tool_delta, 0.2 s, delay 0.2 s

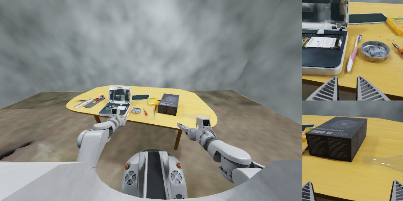R 249 450 429, -1 45 89, 100 0 1, 119. L -231 502 554, -2 51 86, 100 1 2, 28. Base. Camera 572, 0 52 86, 100 0 0

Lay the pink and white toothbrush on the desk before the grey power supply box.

R500500500500500500500 L501495529500498500501
